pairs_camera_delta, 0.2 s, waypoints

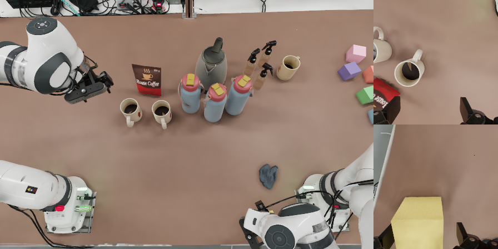R 318 370 920, 24 24 94, -42 -85 32, 86. L -337 -109 878, 2 36 93, -92 38 -13, 85. Camera 1036, -2 -36 -93

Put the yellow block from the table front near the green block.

R: position x=+1 y=+10 z=+5 rotation rx=-0.7 ry=+0.8 rz=+0.0 | L: position x=+0 y=+0 z=+0 grip=+1
